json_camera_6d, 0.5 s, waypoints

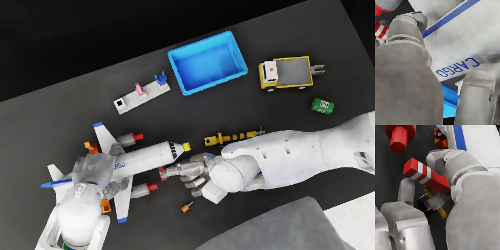R -59 133 935, -95 32 7, -13 -16 -98, 26, tips -41 -82 195, -38 -115 195, -19 -80 96, 0 -82 92, 20 -88 81. L -176 111 902, 13 16 98, -30 -93 19, 69, tips -51 63 200, -51 143 200, -17 78 100, 1 80 93, 21 83 84. Camera 998, 0 -20 -98
{"right": {"position": [-0.059, 0.133, 0.935], "rotation": [0.297, 0.936, -0.189, -0.130, -0.156, -0.979], "gripper": 0.026, "thumb": [-0.041, -0.082, 0.195], "index": [-0.038, -0.115, 0.195], "middle": [-0.019, -0.080, 0.096], "ring": [0.000, -0.082, 0.092], "little": [0.020, -0.088, 0.081]}, "left": {"position": [-0.176, 0.111, 0.902], "rotation": [-0.946, 0.316, 0.073, -0.297, -0.935, 0.194], "gripper": 0.069, "thumb": [-0.051, 0.063, 0.200], "index": [-0.051, 0.143, 0.200], "middle": [-0.017, 0.078, 0.100], "ring": [0.001, 0.080, 0.093], "little": [0.021, 0.083, 0.084]}}

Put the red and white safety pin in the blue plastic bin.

{"right": {"position": [-0.065, 0.134, 0.936], "rotation": [0.296, 0.936, -0.189, -0.130, -0.157, -0.979], "gripper": 0.000, "thumb": [-0.037, -0.089, 0.191], "index": [-0.036, -0.106, 0.191], "middle": [-0.019, -0.080, 0.096], "ring": [0.000, -0.082, 0.092], "little": [0.020, -0.088, 0.081]}, "left": {"position": [-0.176, 0.111, 0.903], "rotation": [-0.946, 0.317, 0.073, -0.298, -0.934, 0.196], "gripper": 0.027, "thumb": [-0.048, 0.071, 0.199], "index": [-0.048, 0.136, 0.200], "middle": [-0.017, 0.078, 0.100], "ring": [0.001, 0.080, 0.093], "little": [0.021, 0.083, 0.084]}}
